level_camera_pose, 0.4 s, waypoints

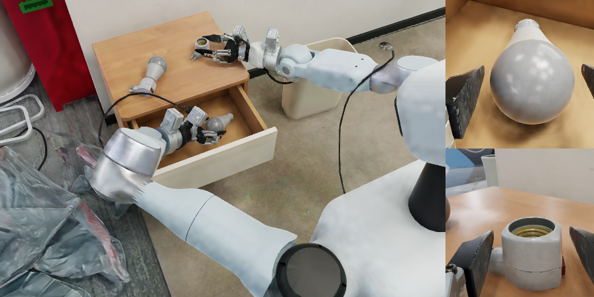R -60 917 1020, -94 7 32, 33 1 95, 61. L -16 1053 810, 59 51 62, 72 0 -69, 73. Camera 1393, 0 82 57, 100 -1 0
R485729505406507532533501595061 L496763453559551562572500431073

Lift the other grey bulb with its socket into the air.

R497718501406507532533501595062 L489745446559551562573500431073
